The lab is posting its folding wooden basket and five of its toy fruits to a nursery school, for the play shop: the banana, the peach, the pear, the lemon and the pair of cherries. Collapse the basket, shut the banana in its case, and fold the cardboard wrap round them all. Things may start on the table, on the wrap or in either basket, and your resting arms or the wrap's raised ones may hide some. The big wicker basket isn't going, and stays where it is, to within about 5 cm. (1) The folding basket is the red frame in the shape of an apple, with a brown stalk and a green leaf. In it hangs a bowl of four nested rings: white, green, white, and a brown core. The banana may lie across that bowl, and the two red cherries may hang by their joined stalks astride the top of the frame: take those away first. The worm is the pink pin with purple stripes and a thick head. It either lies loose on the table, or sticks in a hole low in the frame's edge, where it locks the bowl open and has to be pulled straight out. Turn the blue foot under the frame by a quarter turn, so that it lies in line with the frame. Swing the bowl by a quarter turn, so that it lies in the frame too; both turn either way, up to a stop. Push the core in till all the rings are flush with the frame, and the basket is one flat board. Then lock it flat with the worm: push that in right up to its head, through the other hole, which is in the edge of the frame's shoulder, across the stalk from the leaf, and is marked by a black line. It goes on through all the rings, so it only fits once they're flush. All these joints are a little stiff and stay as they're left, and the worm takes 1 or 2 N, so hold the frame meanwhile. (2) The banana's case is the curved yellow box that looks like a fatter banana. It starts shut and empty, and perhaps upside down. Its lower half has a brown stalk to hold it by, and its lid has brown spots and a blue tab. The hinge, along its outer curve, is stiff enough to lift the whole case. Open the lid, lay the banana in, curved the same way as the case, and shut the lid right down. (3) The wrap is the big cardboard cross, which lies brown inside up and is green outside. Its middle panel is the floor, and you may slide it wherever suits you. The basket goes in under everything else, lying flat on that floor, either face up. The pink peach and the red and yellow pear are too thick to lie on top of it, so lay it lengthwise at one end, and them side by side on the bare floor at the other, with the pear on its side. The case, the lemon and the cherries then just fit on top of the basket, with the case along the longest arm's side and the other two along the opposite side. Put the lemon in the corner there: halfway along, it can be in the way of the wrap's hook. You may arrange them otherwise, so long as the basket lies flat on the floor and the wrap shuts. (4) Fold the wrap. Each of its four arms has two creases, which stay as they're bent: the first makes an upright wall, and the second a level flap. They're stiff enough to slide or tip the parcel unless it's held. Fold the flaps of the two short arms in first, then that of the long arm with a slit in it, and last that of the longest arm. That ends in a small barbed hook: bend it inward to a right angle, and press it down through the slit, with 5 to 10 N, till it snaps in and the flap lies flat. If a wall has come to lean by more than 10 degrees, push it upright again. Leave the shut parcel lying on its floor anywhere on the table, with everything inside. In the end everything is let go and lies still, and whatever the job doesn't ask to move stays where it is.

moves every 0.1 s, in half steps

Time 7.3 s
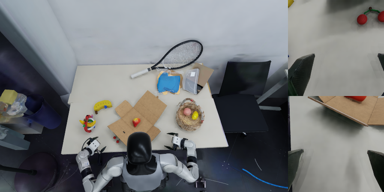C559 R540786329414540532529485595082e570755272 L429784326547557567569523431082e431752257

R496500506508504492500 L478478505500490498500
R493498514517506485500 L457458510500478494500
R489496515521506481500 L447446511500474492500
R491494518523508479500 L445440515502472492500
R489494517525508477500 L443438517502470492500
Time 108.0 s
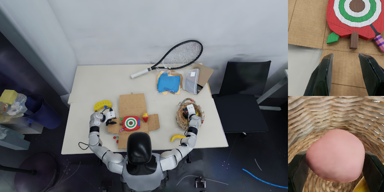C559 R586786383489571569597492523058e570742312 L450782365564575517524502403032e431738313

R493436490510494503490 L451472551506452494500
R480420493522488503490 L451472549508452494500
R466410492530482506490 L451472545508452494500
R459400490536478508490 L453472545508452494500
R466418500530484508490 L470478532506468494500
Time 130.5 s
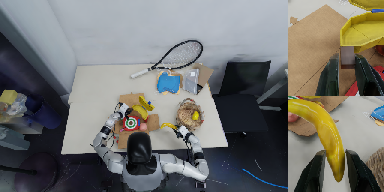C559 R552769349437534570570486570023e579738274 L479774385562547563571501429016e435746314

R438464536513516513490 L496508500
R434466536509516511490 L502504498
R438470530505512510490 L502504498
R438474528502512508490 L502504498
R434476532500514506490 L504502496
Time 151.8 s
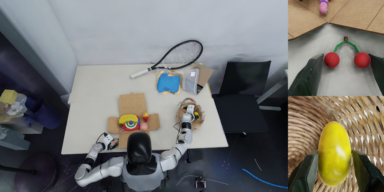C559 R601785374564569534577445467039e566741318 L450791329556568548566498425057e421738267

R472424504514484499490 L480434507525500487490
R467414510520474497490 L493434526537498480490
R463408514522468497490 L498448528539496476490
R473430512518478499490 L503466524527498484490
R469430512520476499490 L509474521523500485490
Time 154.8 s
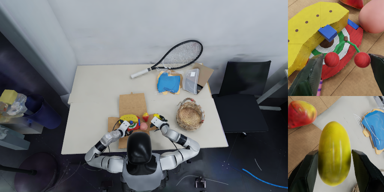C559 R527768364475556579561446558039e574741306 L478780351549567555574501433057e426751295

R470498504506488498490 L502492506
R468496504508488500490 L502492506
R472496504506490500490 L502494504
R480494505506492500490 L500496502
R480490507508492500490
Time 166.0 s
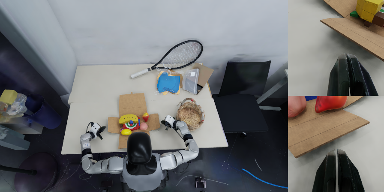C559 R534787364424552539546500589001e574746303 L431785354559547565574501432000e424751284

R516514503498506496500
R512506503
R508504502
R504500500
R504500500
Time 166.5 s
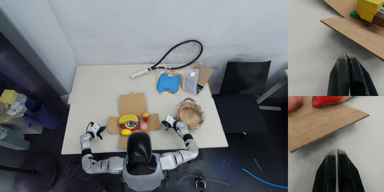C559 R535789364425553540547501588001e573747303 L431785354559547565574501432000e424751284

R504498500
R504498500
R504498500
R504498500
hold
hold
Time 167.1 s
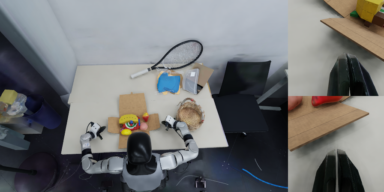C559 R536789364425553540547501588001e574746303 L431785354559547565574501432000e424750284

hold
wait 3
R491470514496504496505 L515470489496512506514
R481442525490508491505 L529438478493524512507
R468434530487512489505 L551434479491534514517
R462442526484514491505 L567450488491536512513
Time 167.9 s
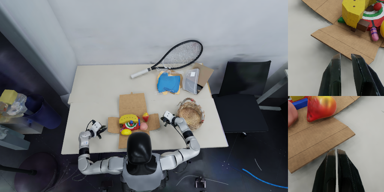C559 R532779369430558542552501586001e574741306 L436776351564554554563504422016e421743283

R463458522482516491510 L568472494489536511523
R465466520485520489510 L567488490487538515515
R461478518485522489521 L563504488485538517519
R455486513483524489516 L559514485483536519513
R455492513483526489522 L557520483483536519514
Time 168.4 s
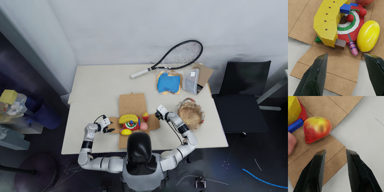C559 R524772374442568545565504576028e570737314 L451772350570565531537504407048e421739290

R461498510485528487515 L555526479483536519508
R466502506487526489518 L553532477483536519506
R470502504489524489511 L551532477485536521500
R474502502490522491514 L549534477485536521500
R476504503492522492510 L547534477485538521500
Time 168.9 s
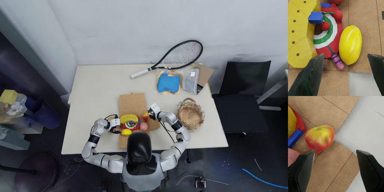C559 R516773375457576548578504562054e562740322 L464776346566575504509497400055e423741299

R478504503494520494512 L529526484489524513500
R478502503494518494507 L508516492496510508500
R480502503494518494508 L498508498
R478502501494518496505 Le498486504
R476504499494520496506 Le498482504
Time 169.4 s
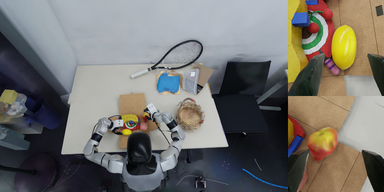C559 R512775375469580550587503549067e555744325 L466779344562578496502494400055e425742302

R476504497494520496500 L504500502
R476504497494520496500 L504502500
R478502497496520496500
R478500499498516496500
R478502497496516496500
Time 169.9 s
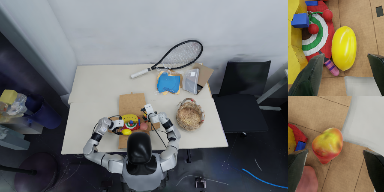C559 R509777374480583552594502535070e549748326 L466779344562578496502493400055e425740302

R480506495496516496500
R478506493496516496500e460522500
R482502495498512496500e462522498
R490500497498506498500 Le498488502
R502498502 Le498488502
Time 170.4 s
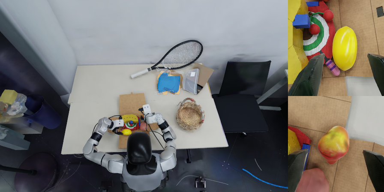C559 R506778373486585551597501524070e544751326 L466779345562578497502494400055e424739302

R496500500
R492500500
R492500500
R492498500
R494496500
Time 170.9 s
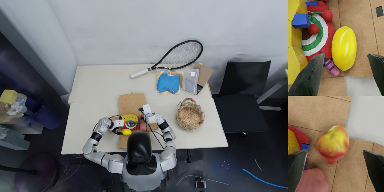C559 R506778373486585551597501525070e543751326 L466779344562578496502494400055e424739302

R496498500
hold
hold
hold
R496516506 L508516500500502500500
R495534512500498500500 L516532499500504500500
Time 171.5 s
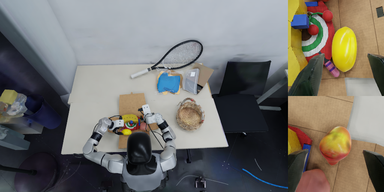C559 R505779374485585551596501526070e543751326 L468780345563578496501494400055e425739302

R497548518 L522544499500506502500
R501554518498500498500 L520548495500506502500
R501548514 L516540497
R503538512 L512532497
R502520508 L506520498
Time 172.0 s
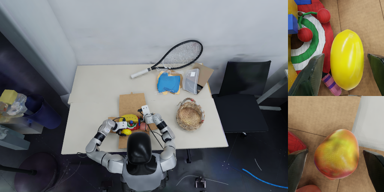C559 R505788377486586550596500527070e542751326 L472788344563578494498494400055e427744304

R502510504 L502512498
R500502502500500500467 L500506498498502502473
R500500502500500500467 L502504498498502500473
R500500500500500500479 L502502498500502500485
R500500500500500500486 L502502498500502500487
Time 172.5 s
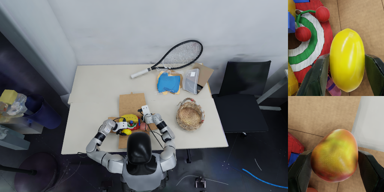C559 R505789377486586549596500527051e542751326 L472788344563578494498493400042e427744304

R500500500500500500486 L502502498500502500487
R500500500500500500486 L502502498500502500487
hold
hold
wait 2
R498492498 L500482498500498500490
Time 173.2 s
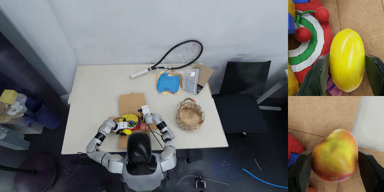C559 R505789377486586550596500527051e542751326 L472788344562578494498494400042e427744304

R496486498500498500490 L500462500
R490486491500490500490 L500460508500482500490
R483490487500482502490 L501466516500468498490
R483496485500478502490 L501482518500460498490
R485498483500478500490 L499488520500458496490
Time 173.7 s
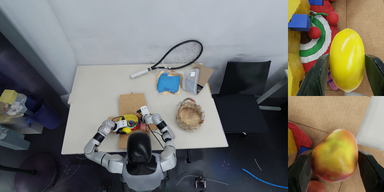C559 R502788374481586547593501536051e542751326 L471784346562579504515493401042e425741303

R491504489502484498490 L497492522500456496490
R494510494502490498490 L497490522500456498490
R500508500 L497490522500456498490
R504506500 L495492522500456498490
R506504500500502500516 L495494522500456498490
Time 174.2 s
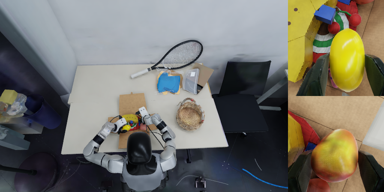C559 R500788373478586547591500542052e542751326 L470783350557578524547493412042e425743300

R506502500500502500516 L497492520500456498490
R506502500500502500511 L495492520500456498490
R506502500 L493492520500456498490
R506478494 L493492514500472500490
R507452490502500502500 L496492506500486500490
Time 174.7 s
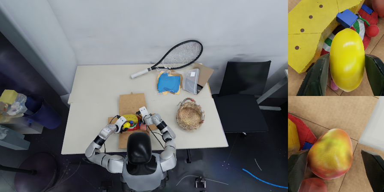C559 R502787373480585548591498541065e544751325 L470783354548578539570493429042e426747300

R503434484513492511500 L496494502
R503426488525486515500 L500494502
R508446492533488522500
R512468495535492524500
R520482501537496526500
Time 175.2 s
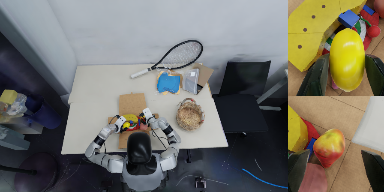C559 R505778370466573560588502547065e552754319 L470782354548578540571493429042e426747300

R522480505537498524500
R528478506537496522495
R532476504537492522495
R540478502537488518483
R542476500537486516486
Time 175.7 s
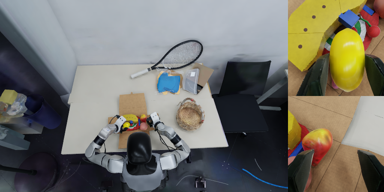C559 R513777369453551572586505552052e565757305 L469782354548578540571493430042e426747300

R546478499533482512476
R550480497530480508483
R554488497520476503476
R558500493514474497483
R558510493506470492482
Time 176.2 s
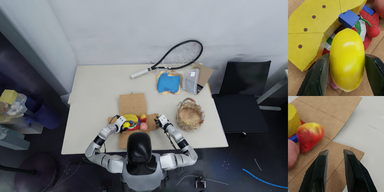C559 R523776367438538569574500567014e572753296 L469782354548578540571493430042e426747300

R557520491501468490489
R551530491495470488489
R543532492493474488500
R535532492491478487500
R526522494494488492500
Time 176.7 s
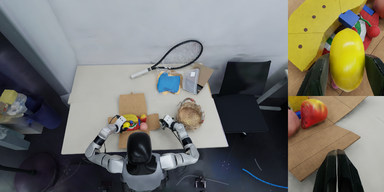C559 R531782365428545553558497582000e574750297 L469782354548578540571493430042e426747300

R522520495494490494500
R518518497494490494500
R520520497492492492500
R516520497492492494500
R516518497492492494500
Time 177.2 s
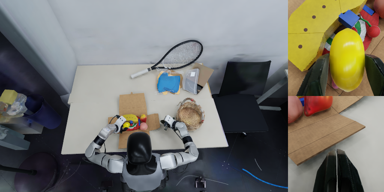C559 R533785364426550544550498587000e573749300 L469782354548578540571493430042e426747300

R518518499494494494500
R514516495494494496500
R512510499
R508504500
R506502500
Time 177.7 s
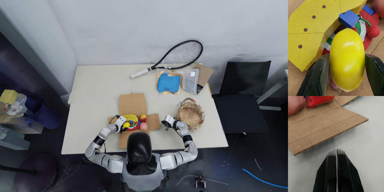C559 R535787364425553540546499589000e573749301 L469782354548578540571493430042e426747300

R506502500
R506502502
R506502502
R504500500
hold
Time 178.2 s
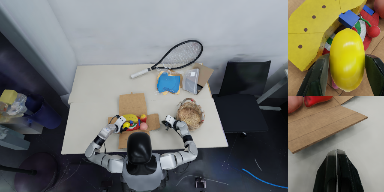C559 R535788364425553540547500588000e573749301 L469782354548578540571493430042e426747300

hold
L500504500500492500490
L500510502500484500490
L502512502500480498490
L500512502500480498490
L500510502500486500490
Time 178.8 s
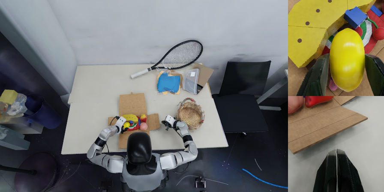C559 R535787364425553540547500588000e573749301 L469785355543578546578493438042e428751299

L500508500
L500504500
L502504498
L502502498500502500514
L502502498500502500507
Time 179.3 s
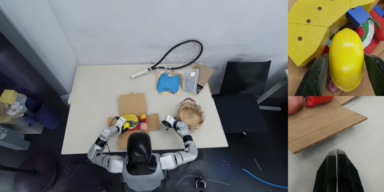C559 R535787364425553540547500588000e573749301 L469785355542578547580493440047e428752299

hold
L502504498
hold
hold
hold
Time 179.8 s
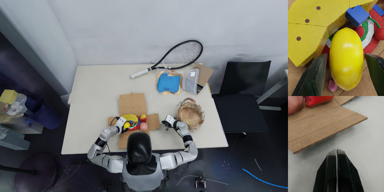C559 R535787364425553540547500588000e573749301 L469786355542578546579493439048e428752299

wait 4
L496482496
L491466489
L483440481
L477426479e469442488
L477442487504504496500e469442482
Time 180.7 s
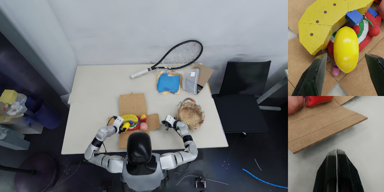C559 R535787364425553540547500588000e573749301 L465776352541578547579495439048e425747298

L482464497504508492500
L485482511509514490500
L469486522514514495500
L458492526516514493500
L452492527517516491500
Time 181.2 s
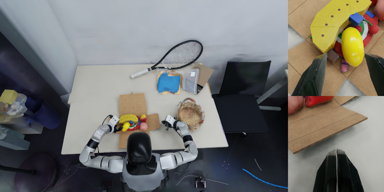C559 R535787364425553540547500588000e573749301 L460773353552572546572493431048e421740293

L442490529519516491488
L434490526521514491488
L425496520521510491479
L421496517523508489484
L417504511525500489478
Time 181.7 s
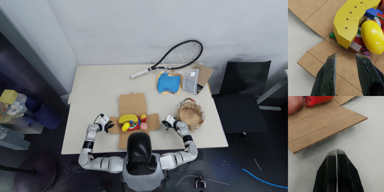C559 R535787364425553540547500588000e573749301 L446774357562561550565496424018e421741289

L422514503523494489485
L438514500516492493493
L454514499514490495494
L464518494510490497495
L471520490508490496500
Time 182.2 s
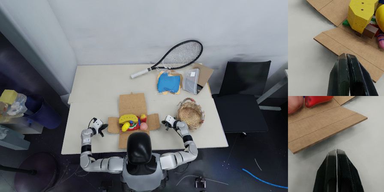C559 R535787364425553540547500588000e573749301 L436780356563552558568499427000e422747286

L476514495508490498500
L480512497508492498500
L482508499506492498500
L482508499506492498500
L482508497504492498500
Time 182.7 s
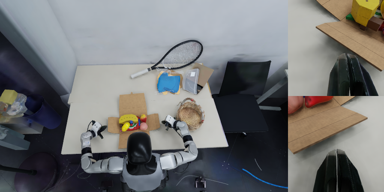C559 R535787364425553540547500588000e573749301 L434783355561548562571500430000e423749284

L482508497504492498500
L482508497504494500500
L488504497
L490500499
L494496502
